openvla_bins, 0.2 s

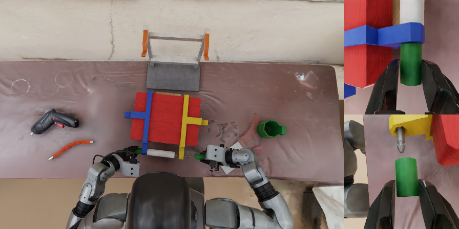R 118 164 761, -73 14 67, 16 -92 37, 22. L -139 141 765, 53 -25 81, -12 92 36, 23. Camera 860, 2 -17 -98

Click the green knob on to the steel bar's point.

126 129 129 128 128 128 0 128 128 128 128 128 128 0
